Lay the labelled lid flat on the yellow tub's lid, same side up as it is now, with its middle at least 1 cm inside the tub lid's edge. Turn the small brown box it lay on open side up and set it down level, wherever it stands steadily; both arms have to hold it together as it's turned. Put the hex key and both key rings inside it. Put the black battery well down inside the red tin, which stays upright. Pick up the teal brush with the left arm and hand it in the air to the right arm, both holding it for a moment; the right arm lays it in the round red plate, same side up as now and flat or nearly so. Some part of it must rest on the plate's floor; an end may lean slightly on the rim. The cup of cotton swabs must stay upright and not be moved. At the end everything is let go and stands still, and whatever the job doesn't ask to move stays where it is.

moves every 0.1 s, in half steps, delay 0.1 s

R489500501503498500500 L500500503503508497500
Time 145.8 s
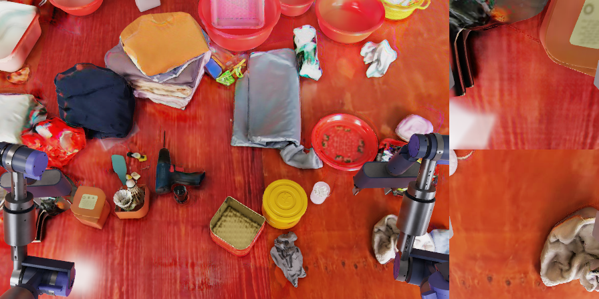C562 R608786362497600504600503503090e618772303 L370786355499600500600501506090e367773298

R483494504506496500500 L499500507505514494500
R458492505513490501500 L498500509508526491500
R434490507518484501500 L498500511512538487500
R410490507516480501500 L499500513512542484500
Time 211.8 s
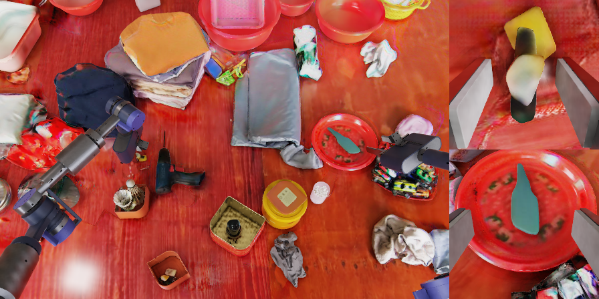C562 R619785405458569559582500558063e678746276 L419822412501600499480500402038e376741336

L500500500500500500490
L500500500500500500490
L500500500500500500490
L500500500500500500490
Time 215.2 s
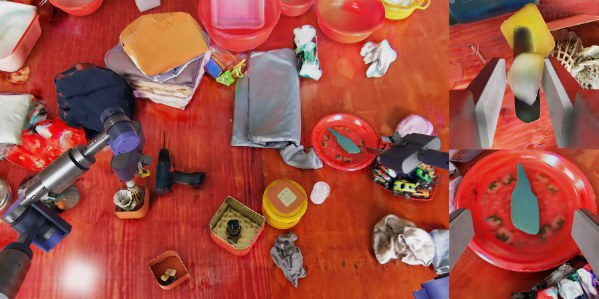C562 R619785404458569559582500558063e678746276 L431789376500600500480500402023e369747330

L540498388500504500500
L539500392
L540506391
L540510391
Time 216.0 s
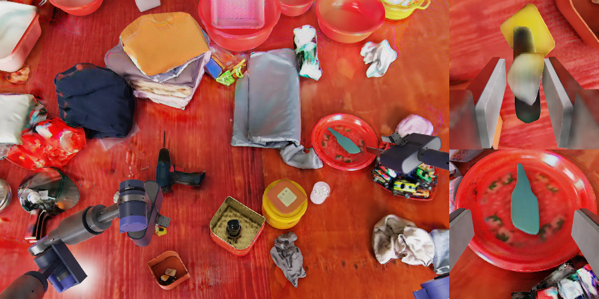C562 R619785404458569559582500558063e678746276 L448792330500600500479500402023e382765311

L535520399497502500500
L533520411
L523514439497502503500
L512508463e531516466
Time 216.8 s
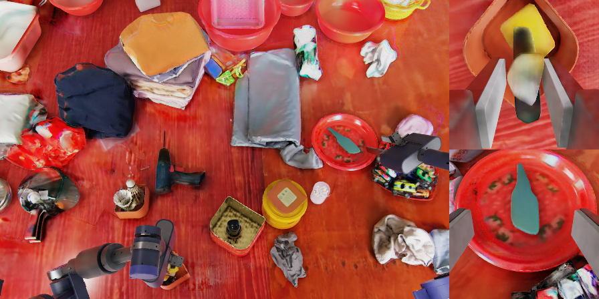C562 R619785404458569559582500558063e678746276 L455796310499600498478498403023e391773298

hold
L500512500499500501490
L500526500
L497546500
L497562500
L496562499e472514466
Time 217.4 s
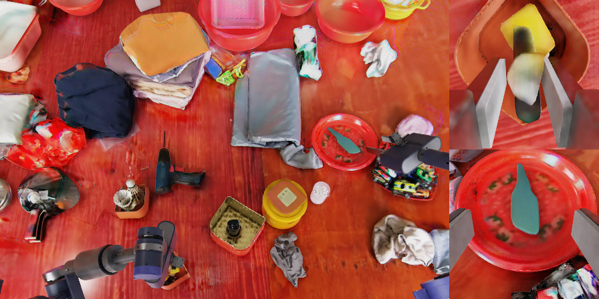C562 R619785404458569559582500558063e678746276 L455805310499600498478497403023e387774296

L497556500e479514464
L499544499
L499532499
L499518499500500500514
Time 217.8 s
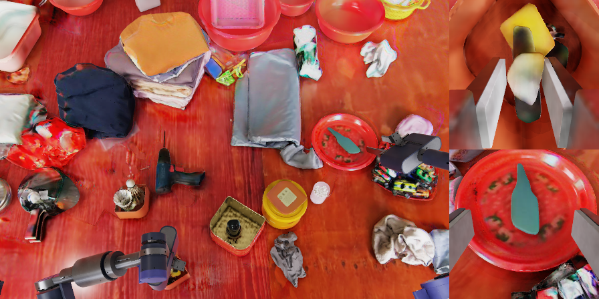C562 R619785404458569559582500558063e678746276 L455814310498600498478497402023e383776291

L499508499500500500508
Le505506486
Le506506487
hold
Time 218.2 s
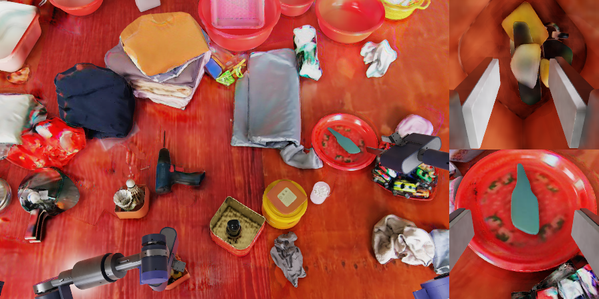C562 R619785404458569559582500558063e678746276 L455815310498600498478497402031e383776290

hold
hold
L500486500
L500472500
L500444503
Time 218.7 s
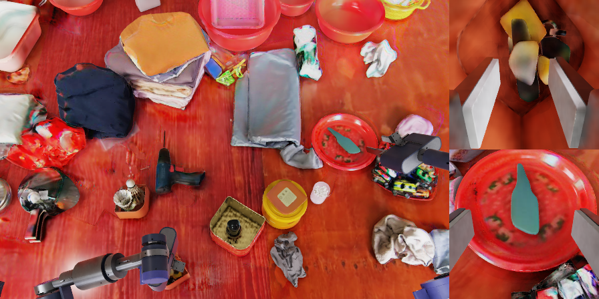C562 R619785404458569559582500558063e678746276 L454813310498600498478497402031e385776290

L502420504
L496422529501498496500e542494516
L487432550501496493500e525492520
L477452579499492489500
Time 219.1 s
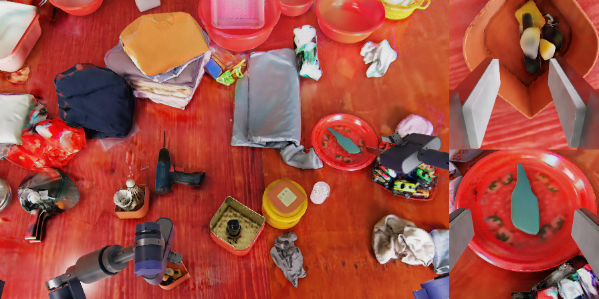C562 R619785404458569559582500558063e678746276 L452797315500600498480498402031e390775295

L471466600499490486500
L464472611499488486495
L464472614499490486495
L464478614501490487500
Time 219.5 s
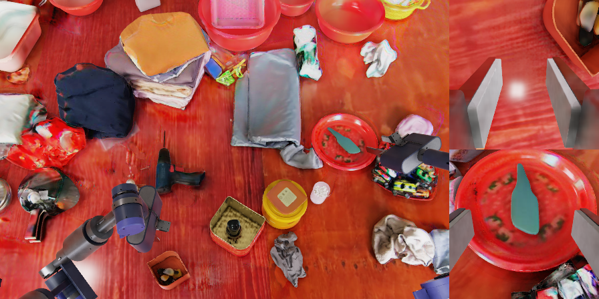C562 R619785404458569559582500558063e678746276 L446791337511599497486499401027e385771303

L464484611501490487500e475480534
L463490615499490486500e475480531
L464496614499488486500
L463502615501488487500
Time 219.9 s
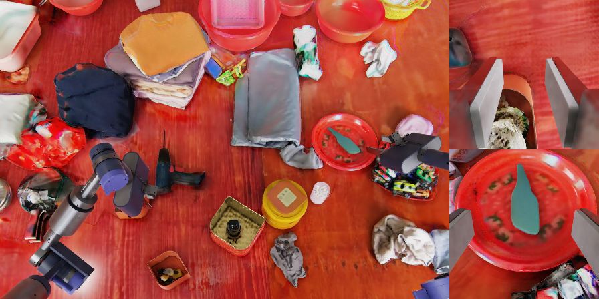C562 R619785404458569559582500558063e678746276 L439789361521598498493500400026e379766311

L464506614501490487500
L464512614499490486500
L463516612499492489500
L466520599500492492500
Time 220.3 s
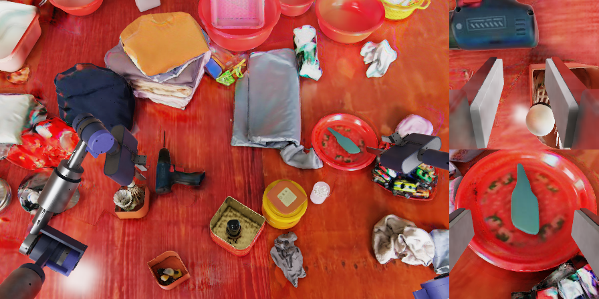C562 R619785404458569559582500558063e678746276 L431792386530595500500500400026e373760318

L472524588500494492500
L480520560500496494500
L488512537
L495506517
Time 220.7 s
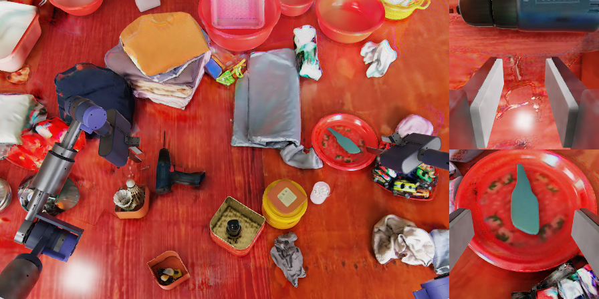C562 R619785404458569559582500558063e678746276 L426796399534594501503500400026e372756323

L499502504
hold
hold
L503512500
L503524500
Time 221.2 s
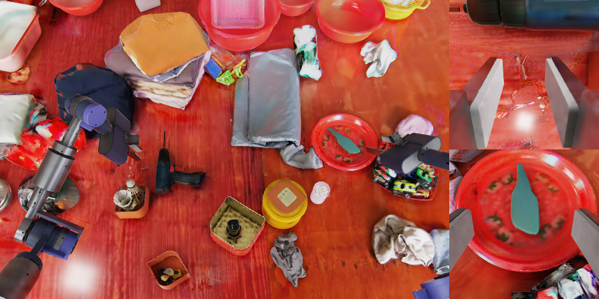C562 R619785404458569559582500558063e678746276 L427796400534594501503500400026e372755324

L506550500
L508572500
L507578498
L506572497
